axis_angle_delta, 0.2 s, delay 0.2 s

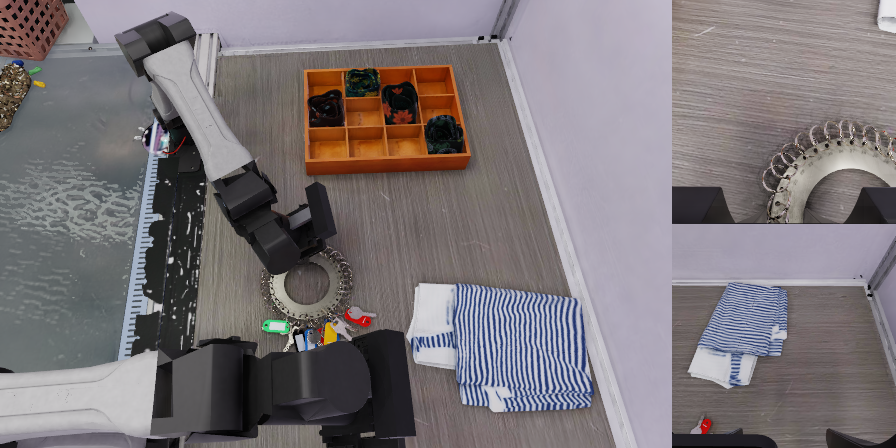R 339 -306 227, 75 -2 -66, -2 -100 0, 73. L 246 -7 14, 56 10 -82, 15 -99 -2, 29. Camera 291 -361 832, 3 45 -89, 100 -7 0

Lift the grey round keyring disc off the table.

right position: 0.0 0.0 0.0; gripper: 1.6
left position: -0.1 0.5 1.7; rotation: 0.10 0.99 -0.04 0.4; gripper: 0.0
